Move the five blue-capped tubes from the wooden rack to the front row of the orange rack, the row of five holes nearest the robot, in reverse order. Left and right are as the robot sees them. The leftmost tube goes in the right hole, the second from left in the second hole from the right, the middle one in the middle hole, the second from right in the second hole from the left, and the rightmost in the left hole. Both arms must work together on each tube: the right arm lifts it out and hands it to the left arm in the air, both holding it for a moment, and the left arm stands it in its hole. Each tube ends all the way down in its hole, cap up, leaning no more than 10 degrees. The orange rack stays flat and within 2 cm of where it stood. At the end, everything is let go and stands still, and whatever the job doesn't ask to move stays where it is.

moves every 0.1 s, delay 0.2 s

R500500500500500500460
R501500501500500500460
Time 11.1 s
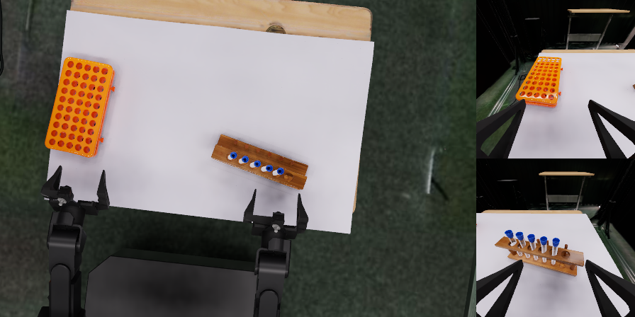C588 R522846240511538592599499489099e521856123 L407847254510538592599501489099e384856139

R501501501500500500460
R501501500500500500464
R500501500500500500480
R500501501500500500493
hold
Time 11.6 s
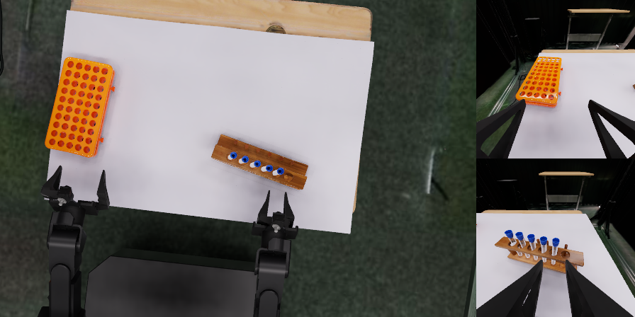C588 R522846240511538592599499489031e521856123 L407847254510538592599501489099e384856139

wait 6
R499500501e500500502
R494500505501501502500e500500506
R487501511502502505500e501500512
R474502518502501506500e501500520
R465502523503501507500e501500526
R462503523503501507500e501499529
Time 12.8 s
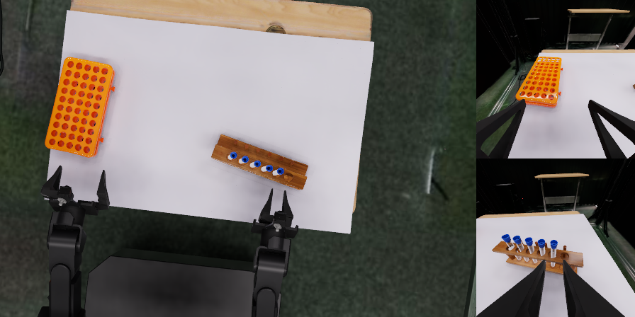C588 R522846241514536592599504484027e521856125 L407847254510538592599501489099e384856139

R458507521501501507500e501499530
R459508518501502505500e500498531
R458508516501502504500e499497532
R461509512500502503500e499496531
R464509509500502501500e498496529
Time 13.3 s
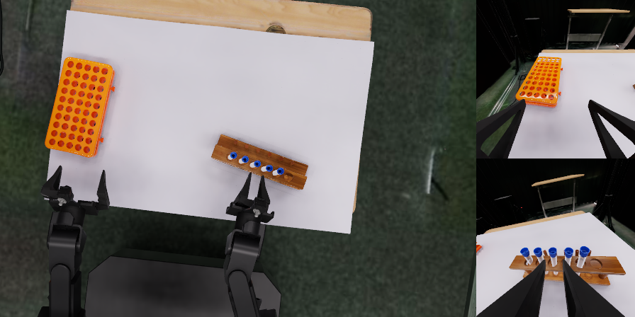C588 R509847251519532593595516475027e522855138 L407847254510538592599501489099e384856139

R468508506500502500500e497496525
R473508504499501499500e497496521
R477506502500500499500e497497517
R483504501e498498511
R487503501e498499506
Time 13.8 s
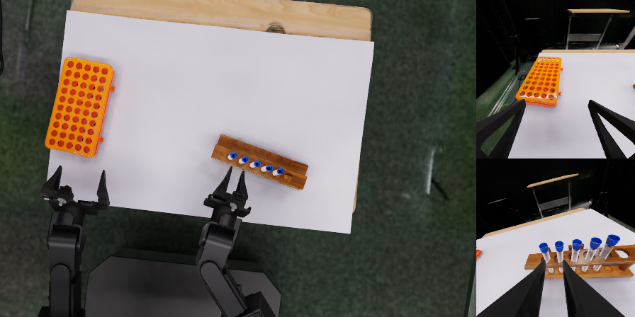C588 R498850253526531591593518467027e522853149 L407847254510538592599501489099e384856139

R492502501
R493501501
R493501501
R495500501
R496500501
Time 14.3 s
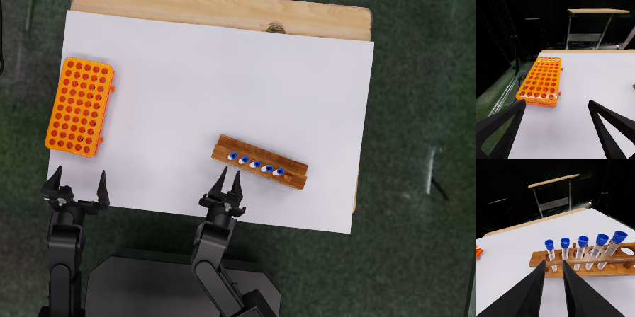C588 R496850254526531591593517468027e522853151 L407847254510538592599501489099e384856139

R497500500
R498500500
hold
hold
hold
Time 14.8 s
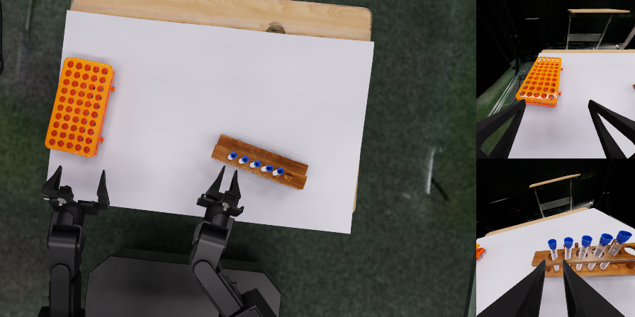C588 R495850254525531592593517468027e522853152 L407847254510538592599501489099e384856139

R500502506499500499500
R501504513498500498500
R502504517498500496500
R503504517498499496500
R504506515497500496500
R505507514497500496500
R503504508499500497500
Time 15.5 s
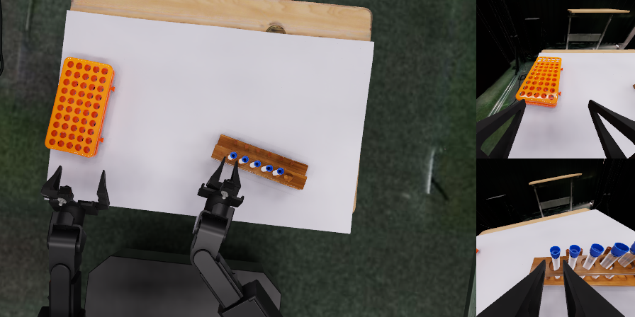C588 R495852260526533591594513468027e522851157 L407847254510538592599501489099e384856139

R502502502
hold
hold
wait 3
R501500500500500500481
R501500500500500500481
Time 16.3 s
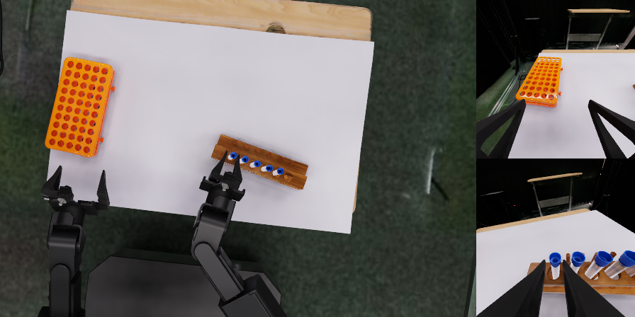C588 R496853263527533590594510468027e522850160 L407847254510538592599501489099e384856139

R501500500500500500491
hold
hold
hold
R502488501501501501500 L511495501500509500460
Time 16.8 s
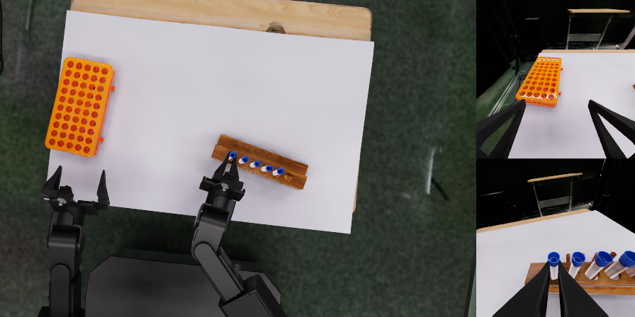C588 R496853263527533590594510468012e522850160 L407847254510538592599501489099e383855140

R504476503501501502500 L522490501500517500460
R503456503502501505500 L522486504502522502460
R502436504505502506500 L528483506502525501464
R501429504507502506500 L528486506501525502480
R499436502506502506500 L529489506501525502493
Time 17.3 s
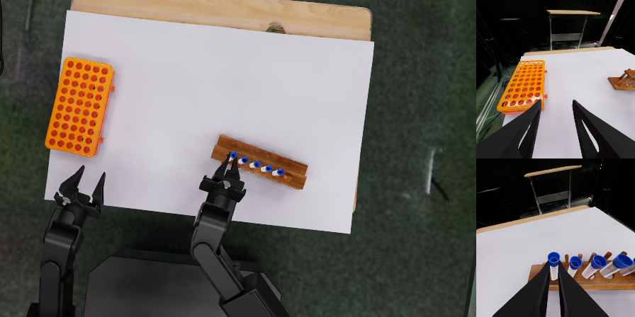C588 R497847263527539588593513466012e523849163 L416843254534538586593499464042e376853144

R491455499504496504500 L527490506501525502500
R484466499504491502500 L527490506500525502500
R474482496502483499500 L526491507500525503500
R470490496502477497500 L527491507500525502500
R472491495503476496500 L520495507499519502500
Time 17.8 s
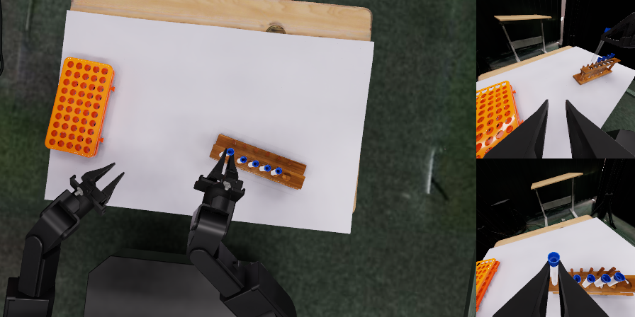C588 R492827264519537591594519472012e525844171 L433835254570536562566500425027e364846161

R472490496503475496500 L515498507499515502500
R470490496503475496500 L508502503499508502500
R472489497504476496500 L500504505
R471491497504476496500 L497504502
R473494497504476496500 L497504501
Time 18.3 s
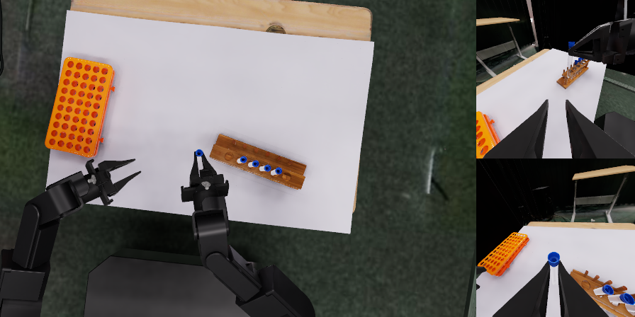C588 R475827262479537591598514517012e535840171 L443831255584536541543501410027e362840176

R473497499504476496500 L497504501
R476501501503477495500 L498503501
R476504502502478495500 L499503501
R476503503503478495500
R480503503502482496500
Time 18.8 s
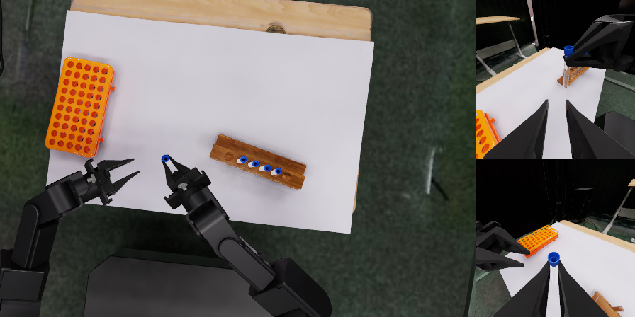C588 R457824259441533574579506561012e542833177 L442832255584537541543501410027e361839176

R486503505502487496500
R494503504501494498500
R500502504
hold
hold
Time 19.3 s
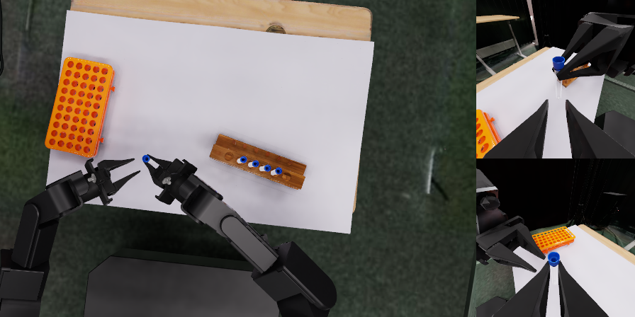C588 R449825260426534558562500579012e543826184 L442833255584537540543500410027e361839176

hold
L508499502499500499500
L515499505
L522497507
L527497506499501497500
L525498504499501497500
L519500504
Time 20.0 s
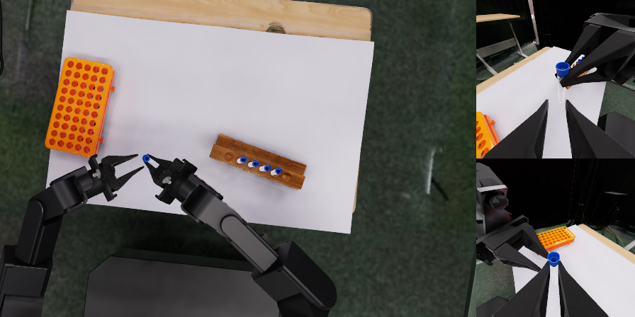C588 R449825260426534558561500579012e543826184 L445832258583538541544500410027e363839179

L512499502
L508498500
L506498499500501499481
L506499499500501499481
L506498500500500498490
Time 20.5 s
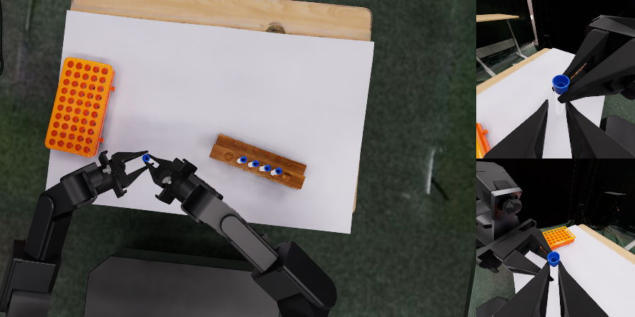C588 R449825260426534558562500579012e543826184 L450832259583538540544500410022e368840181

L504498501
L504499500
R499499498 L504500499
R498499498 L503499499500500499505
R498499498 L502499499
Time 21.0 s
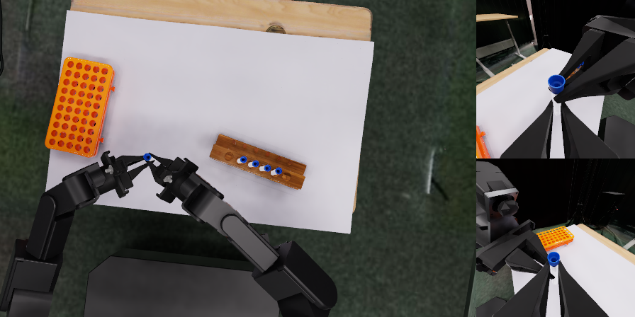C588 R449825260426534559562500578012e544826184 L451833259584538540543499410011e368840182

L502499499
L501499499
R499500499500500500510 L501499498
R499499499500500500510 L501499499
R499499499500500500508
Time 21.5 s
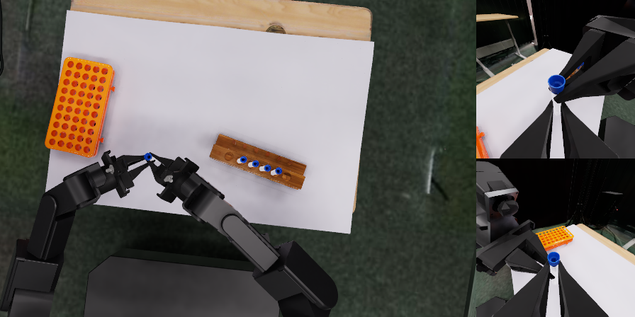C588 R450825261426534559562500578013e544826184 L451833259584537540543499410011e369840182

hold
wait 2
R509497494
R519494490
R529498488500508501500 L486501502
R538506491499518502500 L472504504499499501500
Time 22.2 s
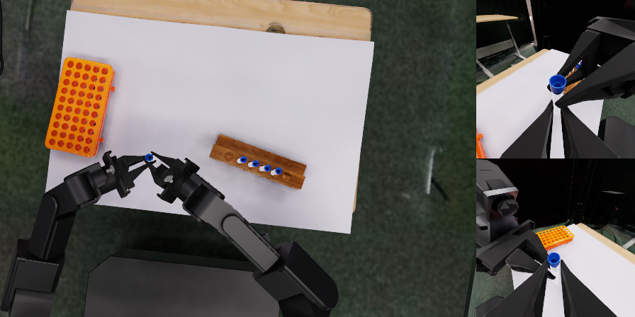C588 R450825259426535558562500579020e544826183 L452832259584537540543499410011e368840182

R537510491499523503507 L448509510498497503500
R536509493500525503507 L429516515496495505500
R534508493501525504505 L420519517495494506500
R534510493500525505500 L420520515495494505500
R533511494500526505500 L429518514496495504500
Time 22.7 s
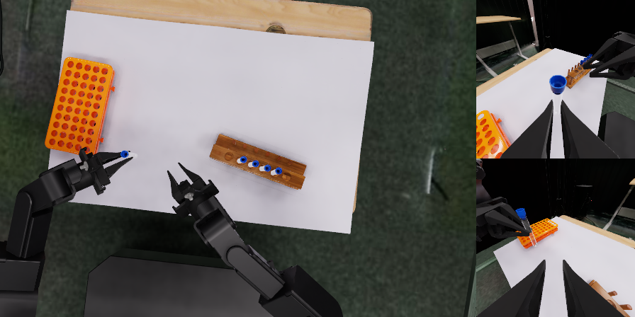C588 R465831254448535578584503555027e547835170 L436832262584537540543499410011e359836180

R532510494501526505500 L437518513496495504500
R533512494500525505500 L457525509496496503500
R535515495500526505500 L470532507497496502500
R536515496501527504500 L483532503498498502500
R535518495500526504500 L489529501497498501500
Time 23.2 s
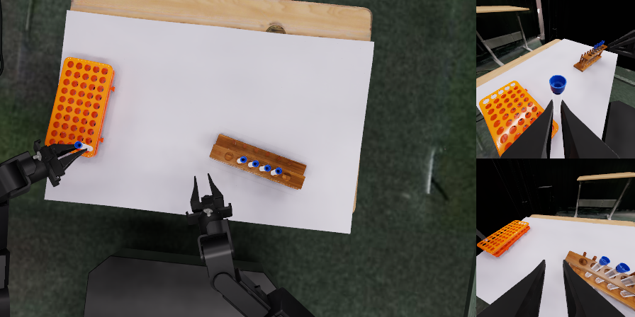C588 R480839249484534593599508514027e539845156 L411839267581541542547498412011e347828177

R537522496499526503500 L494519499497499500500
R539525497499527502500 L497511498
R531523509498519502500 L497506499
R525522519497510501500 L497506499
R524517522498507499500 L497506499
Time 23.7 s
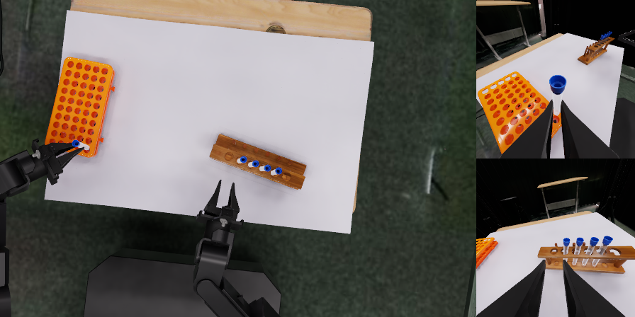C588 R493845246520531593596515475027e528852148 L407847268580542543548498412011e347829177

R523509523500506498500 L497505499
R515506515499504499500 L498505499
R514505508499504500500 L498504499
R512503504500504500500 L499502499
R513503504499504500500
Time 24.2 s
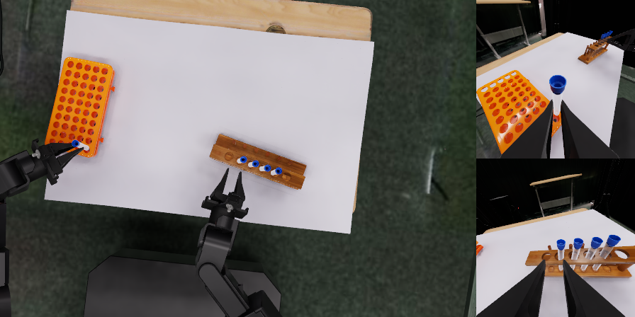C588 R497850253524532592594514470027e526852151 L407848268580543543549497413011e347829177

R512503503499504500500
R512502503500504499500
R509502503
R504501502
R503499502
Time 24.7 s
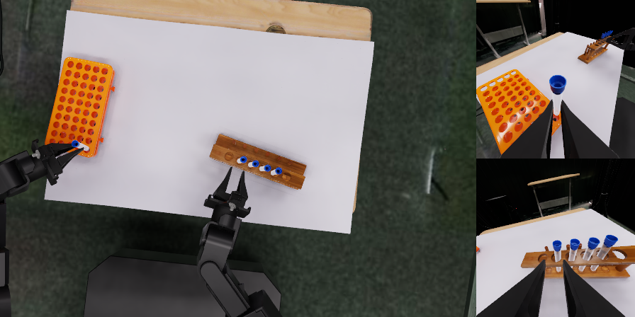C588 R499851253526532591594514468027e526852151 L407848268580543543549497413011e347829176

R501499501
hold
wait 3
R501501502499500500500 L499502500
R502502505 L498505500
R502501506499500499500 L497507499
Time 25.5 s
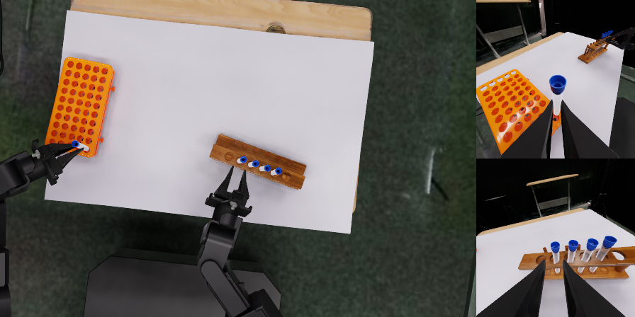C588 R500851254527532591593514467027e525852151 L407848268580543543549497413011e347829176

R502501507499500498500 L497508499
R501502507 L498508500
R501502506499499498500 L498506501
R501502506 L499506501
R502502507499500498500 L501507500
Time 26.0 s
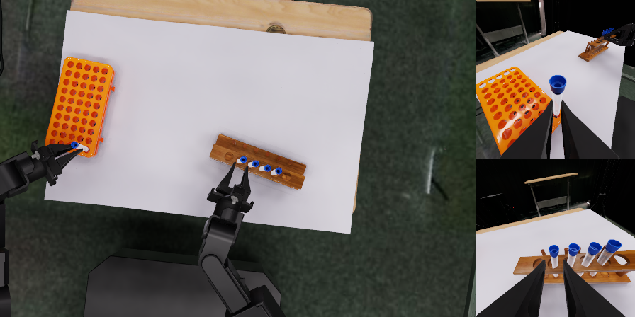C588 R501852256528533590593512467027e526851153 L405851267580543543549497413011e347829176

R502502506 L501506500500501499500
R501502506499500498500 L502507500
R501503506 L501508501
R500502505 L502505501
R499500503 L502505501
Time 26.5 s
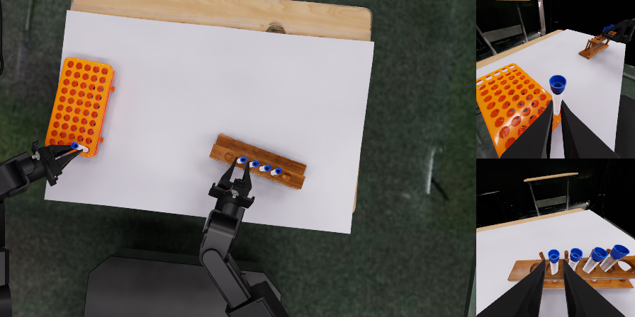C588 R502853259529534589594509466027e526850156 L405854267580543542548497412011e348829176

L501506501
L502505501
L502505501
L502506501
L502506501499501500500
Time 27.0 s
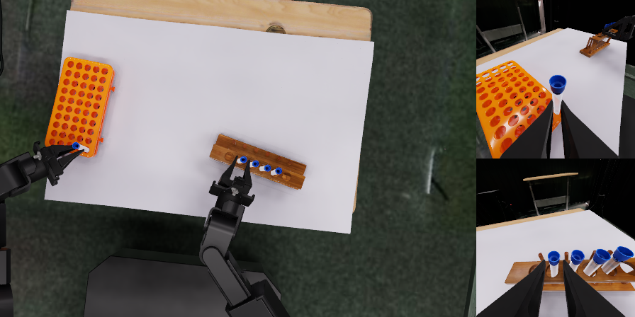C588 R502853260529534589594508466027e526850156 L405857267580543542548497412011e348830176

L502507500
L503506501
L503506501
L504502501
L503500501
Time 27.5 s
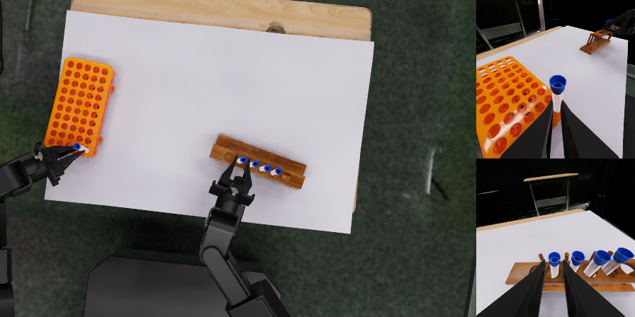C588 R502853260529534589594508466027e526850157 L404860267580543542548496412011e349830176

L504498502
L504498502
L504498502
L503499501
L502498501
L501498502
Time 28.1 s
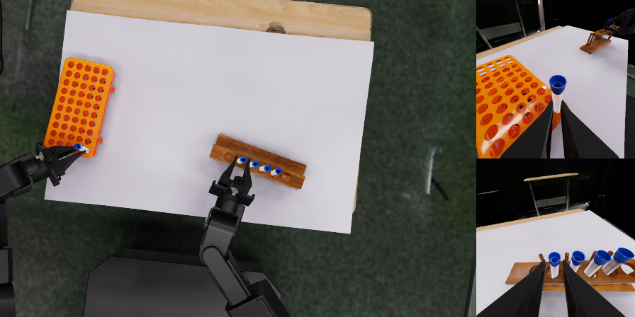C588 R502853260529534589594508466027e526850157 L405861267580543542548496412011e349831176

L501499501
L501499501
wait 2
R500500500499500499481 L501500500501500500518
R500500500499500499481 L500499500501500500518
R499500500500499499491 L500499500500501500512
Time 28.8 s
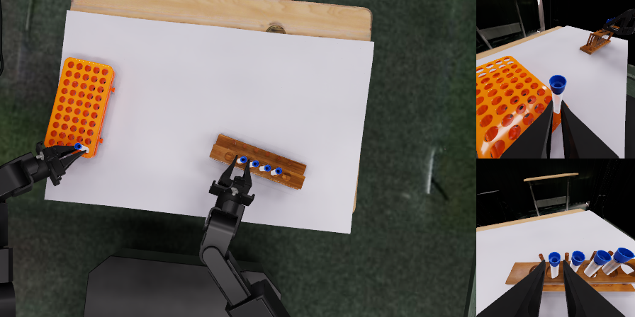C588 R502853260529534589594508466023e526850157 L405861267580543541548496412013e349831177

hold
hold
hold
hold
R502488500501501501500 L490497500
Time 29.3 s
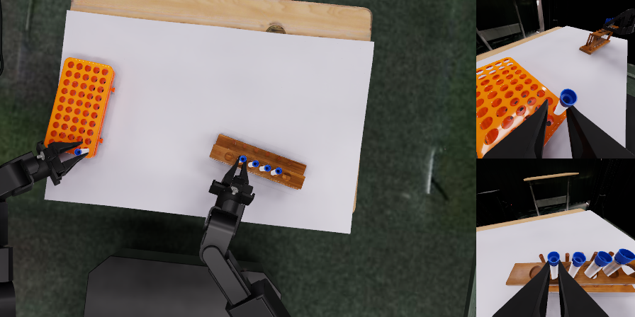C588 R502853260529534589594508466012e526850157 L405860267581543541547497412027e350830177

R504475502501502502500 L481492502
R503453503503502504500 L478485499
R501433504505503505500 L475480497
R500431502506502505500 L482471492
R496439501506501505500 L490460491503500500500
R488459499504496503500 L496460489504501501500
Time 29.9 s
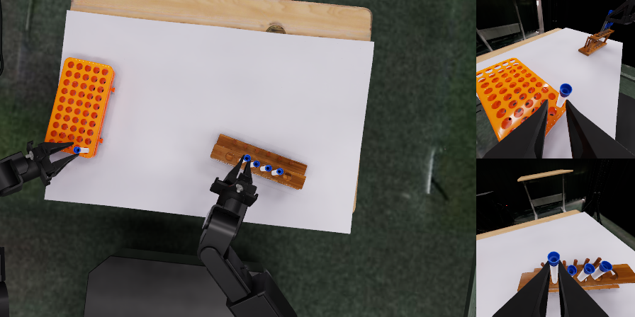C588 R504839261532539586591512461012e527847163 L400855266581542540546494412027e346828177

R479472500503489501500 L500462489503501501500
R468486498502481499500 L515472488503502502500
R461493497502475497500 L527481487503502502500
R463495496502474496500 L547488483503503500500
R463494496502474496500 L562493480502504499500
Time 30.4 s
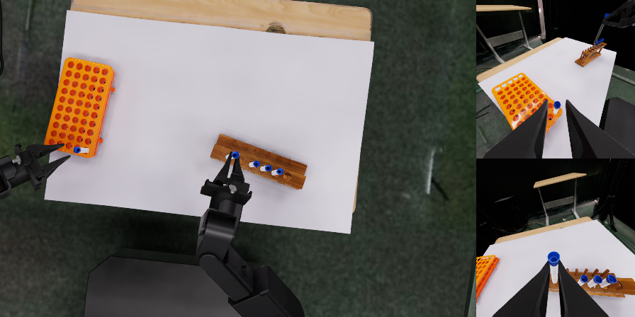C588 R495826262516537591596516477012e529843170 L402838264581541543548497412027e342825174

R463494496503473496500 L573494477502506498500
R463494497503473496500 L571492478503505498500
R465496497503475496500 L557490482503504498500
R464497498503475496500 L549490483502504498500
R464501499502474495500 L533494489
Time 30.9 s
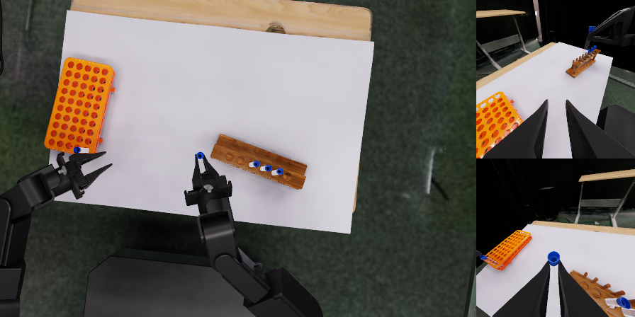C588 R478826261477536590597511520012e538840169 L426834259581540542547499411027e351833175

R468506501502475495500 L525493491502502499500
R470507503502476495500 L513496494
R469509502501477495500 L506497495
R475508503501482496500 L502498497
R480507503501486497500 L502498497
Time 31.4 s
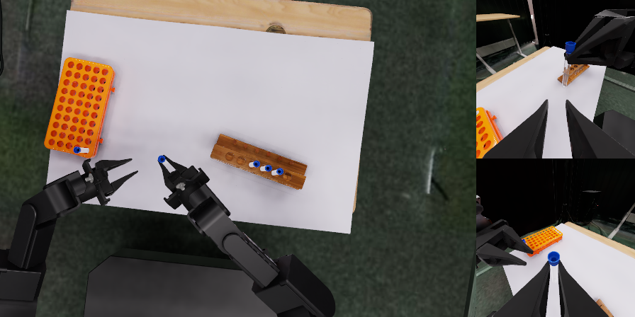C588 R455823259435532569574504568012e544831178 L441832255583538540544500410027e359838176

R488507501500493498500 L501499498
R496506501
R496503498
R496503497
R496503497
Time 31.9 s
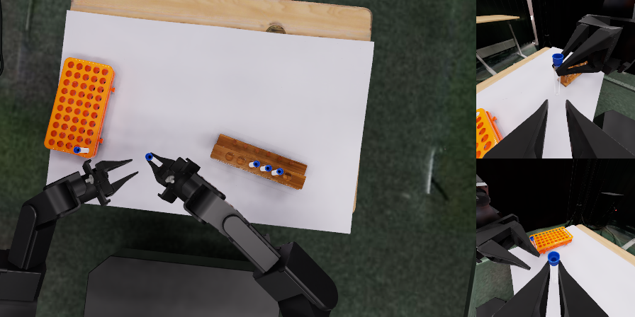C588 R450825260426533559563500578012e544826184 L441831255583538540543500410027e359838176

R497502498
R498501499
R498500500
hold
hold
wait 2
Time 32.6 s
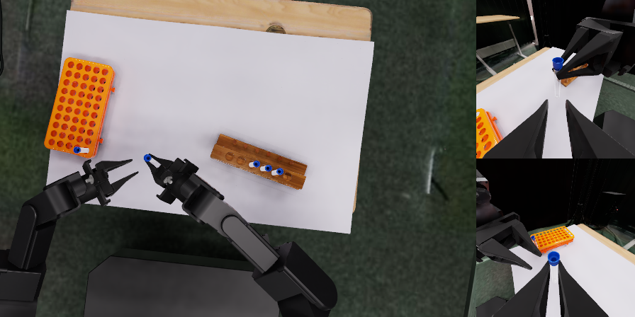C588 R449825260426534558562500578012e544826184 L441831255583538540543500410027e360838176

L508502503
L515503507
L523502510
L523500515500500500500
L517498514
L514499511
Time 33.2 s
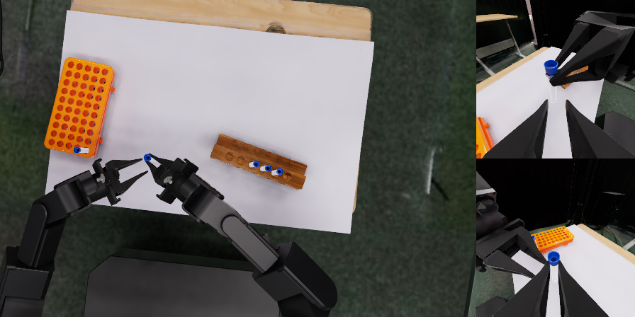C588 R449825260426534558562500578012e544826184 L447833256583538540543501410027e364839178

L506501508
L502500506
L499500505500499500480
L499499505500499500480
L500499503500500500491
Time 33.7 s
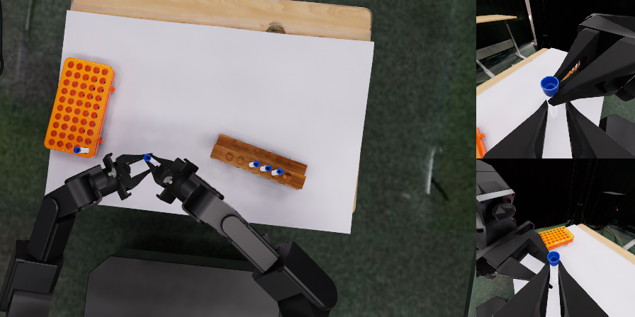C588 R449825260426534558562500578012e544826184 L452833259583538540543501410022e368840182

hold
hold
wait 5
R500500499500499500510
R500500499500499500510
R500500500500500500508
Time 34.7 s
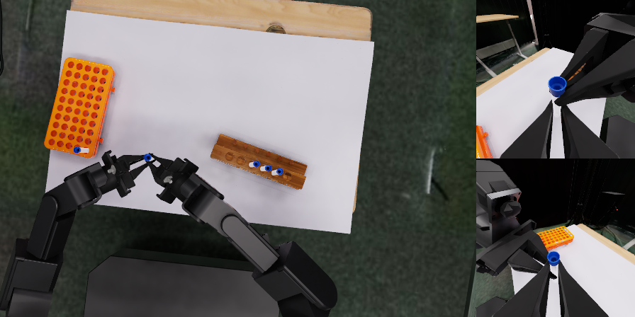C588 R449825260426534558562500578013e544826184 L452833260583538541544501410011e368839182

hold
hold
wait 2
R510498494
R521495489
R533499487500508501500 L489499501
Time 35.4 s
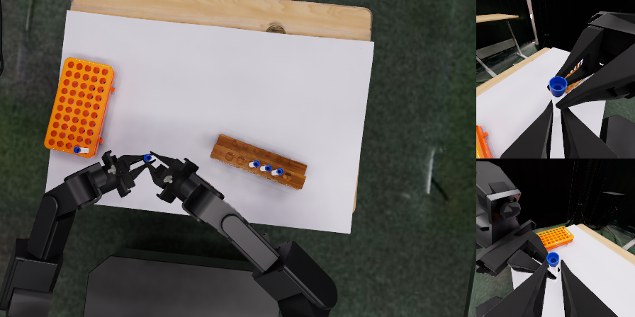C588 R449825260426534558562500578020e544826183 L452833260583539541544501410011e368839182

R542505489499518501500 L474500504500498501500
R543509488499523502508 L453502509499496502500
R542505488501525504508 L435502514498494503500
R541505489502526504504 L423504517498492504500
R540508488501526504500 L422504516498493503500
